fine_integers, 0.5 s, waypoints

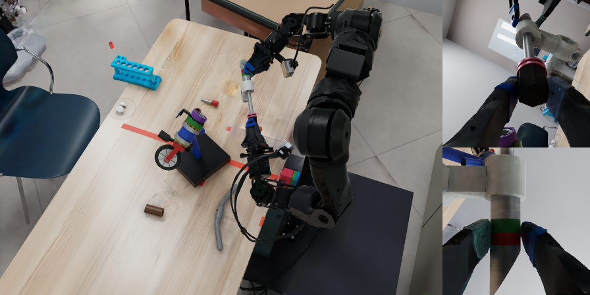R 260 -131 253, 35 91 -23, -17 30 94, 24. L 196 -11 206, 47 -82 31, -14 -42 -90, 21. Camera -20 739 1240, 21 -52 -83, -93 -38 0
25979,-13057,25304,1011,21931,16557,2376,19609,-1147,20625,-7345,16029,-24181,2063

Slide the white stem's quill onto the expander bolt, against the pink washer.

25188,-13172,24979,914,22126,16597,0,19573,-1133,20577,-7336,16020,-24172,0
